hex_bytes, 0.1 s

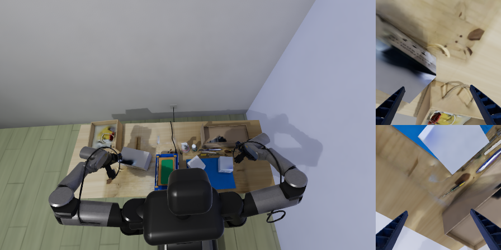R 380 1118 330, 4 100 7, -69 -3 72, 101. L -514 1118 268, -5 100 7, -89 -1 -46, 100. Camera 1299, -1 90 44, 100 1 0

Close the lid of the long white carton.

done
